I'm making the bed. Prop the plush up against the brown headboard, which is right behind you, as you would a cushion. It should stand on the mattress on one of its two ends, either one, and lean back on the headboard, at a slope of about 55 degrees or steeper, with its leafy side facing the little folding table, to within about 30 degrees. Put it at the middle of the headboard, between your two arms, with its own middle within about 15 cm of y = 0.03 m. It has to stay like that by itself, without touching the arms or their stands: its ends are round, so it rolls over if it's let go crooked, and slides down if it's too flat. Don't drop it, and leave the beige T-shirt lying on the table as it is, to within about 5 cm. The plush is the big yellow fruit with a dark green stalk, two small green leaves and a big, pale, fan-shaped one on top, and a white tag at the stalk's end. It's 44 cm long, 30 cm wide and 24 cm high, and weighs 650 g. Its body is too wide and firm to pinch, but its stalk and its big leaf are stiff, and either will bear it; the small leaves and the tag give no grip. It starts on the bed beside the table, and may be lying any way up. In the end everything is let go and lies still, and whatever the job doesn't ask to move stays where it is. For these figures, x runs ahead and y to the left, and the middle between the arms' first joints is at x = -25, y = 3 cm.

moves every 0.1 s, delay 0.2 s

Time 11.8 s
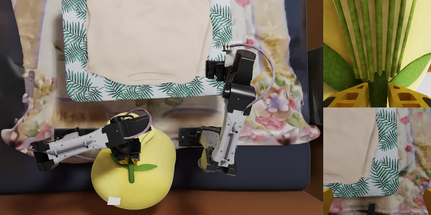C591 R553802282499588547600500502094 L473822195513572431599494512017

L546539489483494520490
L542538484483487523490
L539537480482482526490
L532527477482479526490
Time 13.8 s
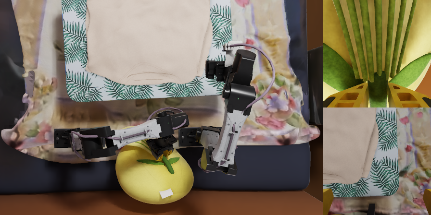C591 R553802282499588547600500502094 L499852192505562422585538536017

L501496497497499499490
L501498499
hold
hold
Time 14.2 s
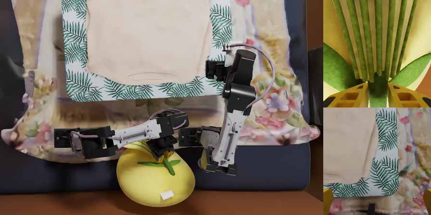C591 R553802282499588547600500502094 L500850191506558419585539534017

hold
L500502500499500499490
L500505500498500499490
L499507500497500499490
L499509500496500499490
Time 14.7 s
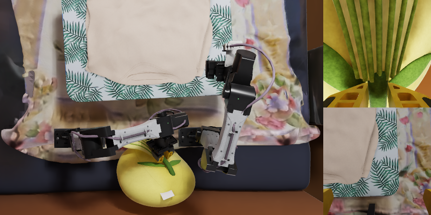C591 R553802282499588547600500502094 L500850190507557418585539534017

L499510501496500499490
L500510501496500499490
L500510501497500499490
L501510502
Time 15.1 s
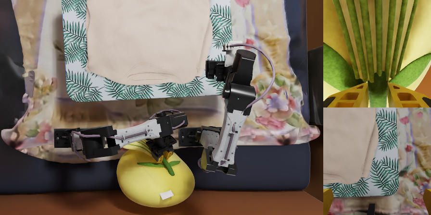C591 R553802282499588547600500502094 L500853189507555417586540533017

L500510502
L500507502
L500507503
L500508503
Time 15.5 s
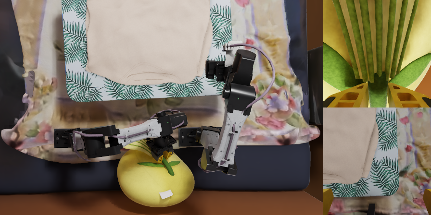C591 R553802282499588547600500502094 L500855189507554416586540532017

L500511503
L500509503
L500510503
L500513504
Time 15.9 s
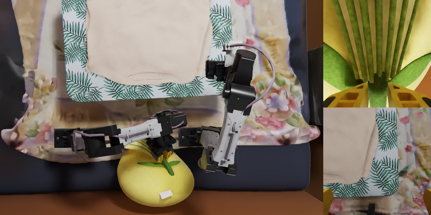C591 R553802282499588547600500502094 L500857189507553416586540532017

L499515504
L499518505
L498520505
L497523506503501501490
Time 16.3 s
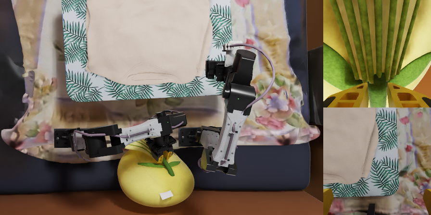C591 R553802282499588547600500502094 L500857188508550414586540532017

L497523507505501502490
L496525508506501502490
L495528509507502502490
L495531509508502502490
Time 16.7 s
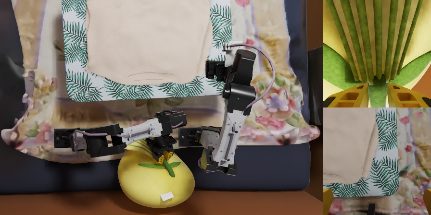C591 R553802282499588547600500502094 L501857187509547412586541531017

L495534509508502502490
L500500500500500500490
L500500500500500500490
L501502502
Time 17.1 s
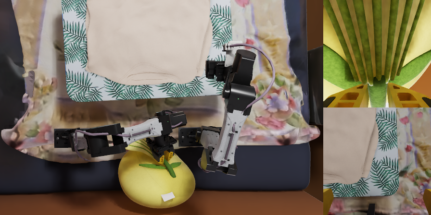C591 R553802282499588547600500502094 L501857187511544411586541530017

L501503503
L501503500503500499490
L500503498504500499490
L499503495505500499490
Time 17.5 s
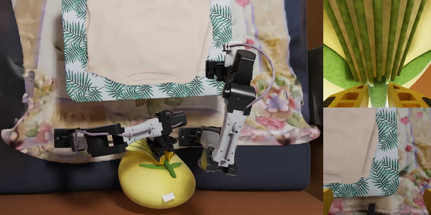C591 R553802282499588547600500502094 L502857187511542410586542530017

L497502492507501499490
L497502494507502499490
L497503499507501500490
L498504501506501499490
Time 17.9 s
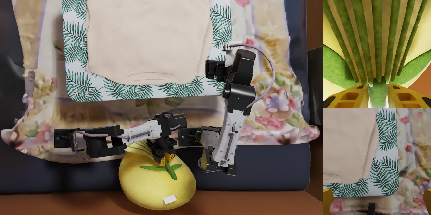C591 R553802282499588547600500502094 L502857185512542410585542531017

L498504501506501499490
L498504501506501499490
L498504501506501499490
L498504501506501499490
L498504501506501499490
L498504501506501500490
L498505501505501500490
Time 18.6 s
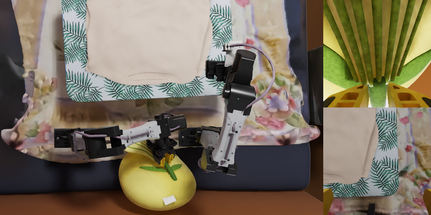C591 R553802282499588547600500502094 L502856185512543411585541532017

L499505501504501500490
L499506501504501500490
L499505502503501500490
L499505502
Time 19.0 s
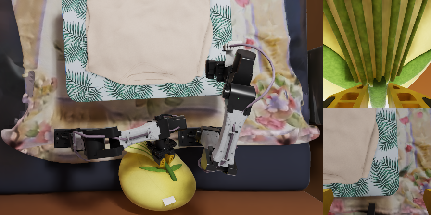C591 R553802282499588547600500502094 L502856184512545411586541532017

L499504502
L499504502
L500504502
L500504502502500500540
L500503502502500500540
L500503502501500500540
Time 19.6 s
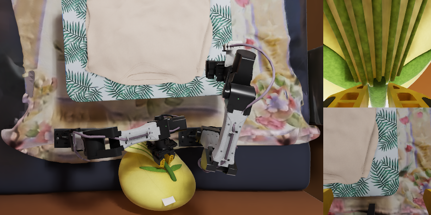C591 R553802282499588547600500502094 L502856184512546412586540532023

L501501503500500499538
L501500502499499499530
L502500502499499499511
L501500502
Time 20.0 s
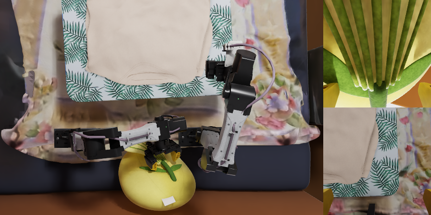C591 R553802282499588547600500502094 L501857184511548413586540532087

hold
hold
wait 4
L500494510
L499489519
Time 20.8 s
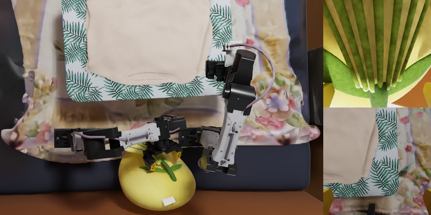C591 R553802282499588547600500502094 L501857184511547412586540532093

L494478531
L493469538501502494500
L488469535502503491500
L486471530504504487500
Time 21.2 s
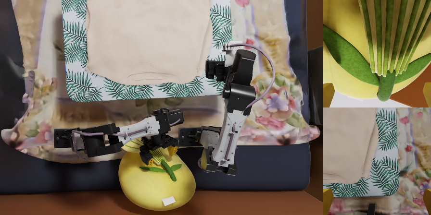C591 R553802282499588547600500502094 L497853190509545411581548533093

L491481518505505488500
L498488509506505489500
L502495504505504492500
L502496502504503496500
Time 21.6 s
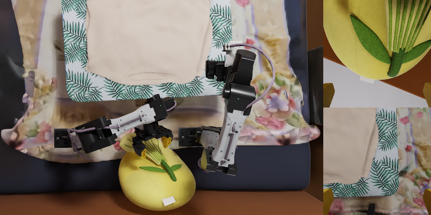C591 R553802282499588547600500502094 L492845199512544411583545533093

L502496502504503497500
L502496502504502497500
L502497502503502497500
L501498501
